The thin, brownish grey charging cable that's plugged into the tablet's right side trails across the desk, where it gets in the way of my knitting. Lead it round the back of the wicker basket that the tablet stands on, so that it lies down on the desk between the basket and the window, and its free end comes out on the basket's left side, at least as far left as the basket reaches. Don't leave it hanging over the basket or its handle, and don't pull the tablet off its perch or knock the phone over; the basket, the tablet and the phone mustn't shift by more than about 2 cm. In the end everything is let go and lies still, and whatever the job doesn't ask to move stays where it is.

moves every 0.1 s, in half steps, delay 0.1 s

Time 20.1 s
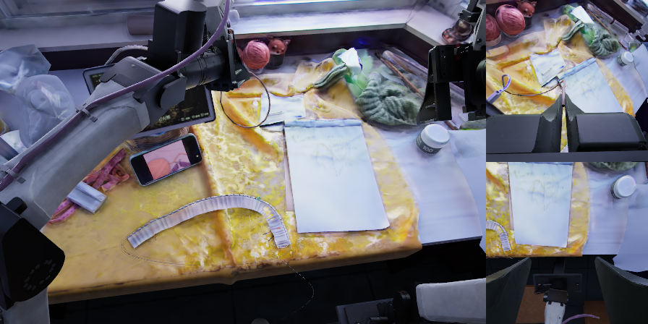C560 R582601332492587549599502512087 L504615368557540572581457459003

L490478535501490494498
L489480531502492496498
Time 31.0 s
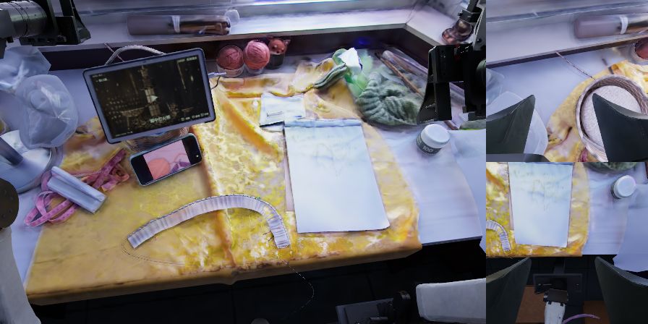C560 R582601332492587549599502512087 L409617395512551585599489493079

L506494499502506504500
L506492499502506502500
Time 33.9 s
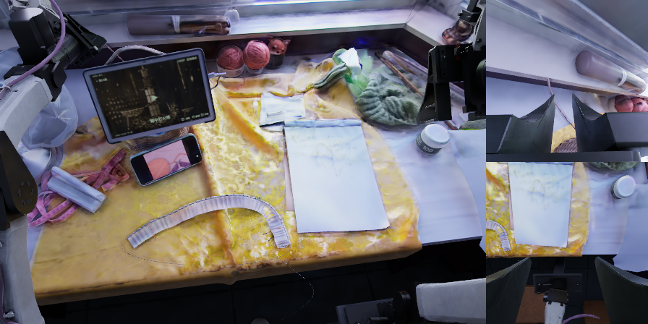C560 R582601332492587549599502512087 L410642417508527596580441510023

L490574515493488487500
L490566517495488487500
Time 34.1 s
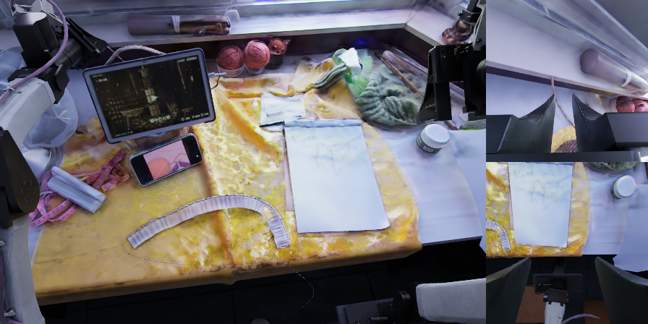C560 R582601332492587549599502512087 L410644417508527596579439511023

L491562513493490489500
L489562509491490491500
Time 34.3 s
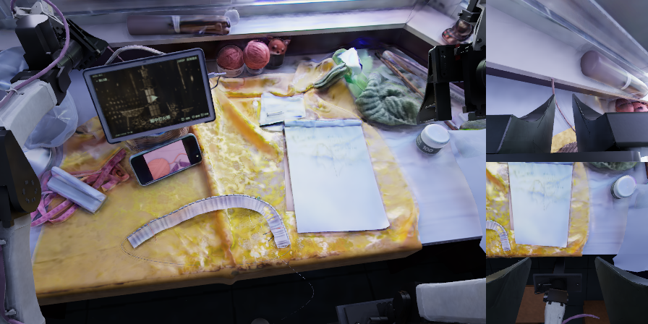C560 R582601332492587549599502512087 L410645418507527596577437512023

L491556509492492495500
L491550507492492495500
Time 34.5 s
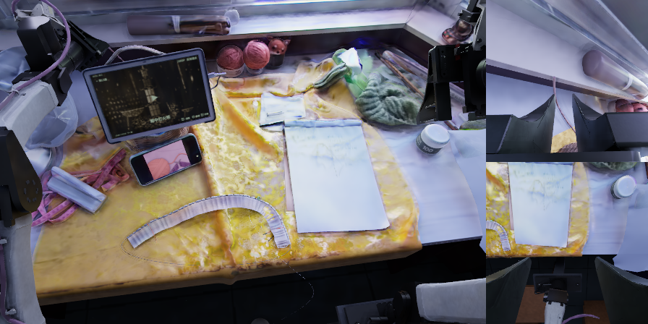C560 R582601332492587549599502512087 L410646418507527596577437512023

L491550507492492497500
L491552507492492497500
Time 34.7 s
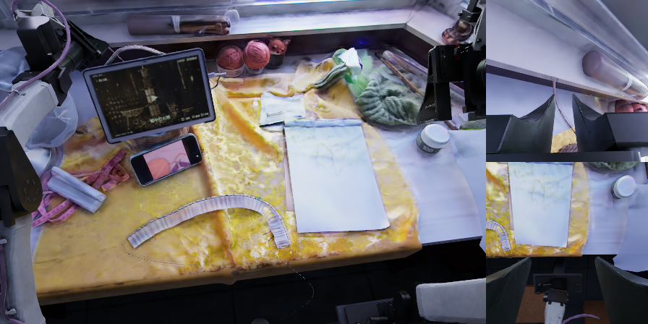C560 R582601332492587549599502512087 L410646419506527596576437513023

L491548505492494497500
L494530501496496498500
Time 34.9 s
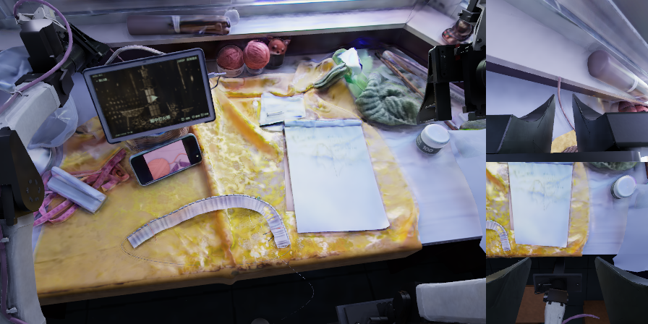C560 R582601332492587549599502512087 L409651419505529595576436516023

L498508502
L500494502
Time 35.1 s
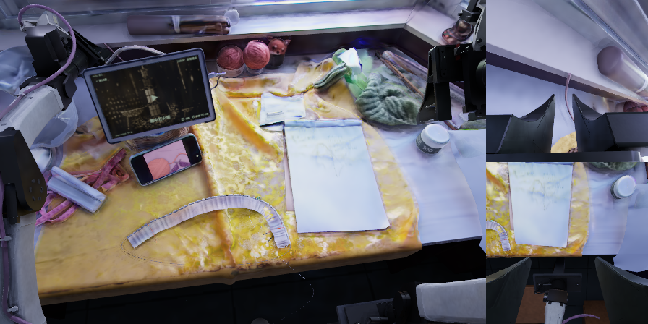C560 R582601332492587549599502512087 L409653419504530595575436517023

L500494500
L500494500
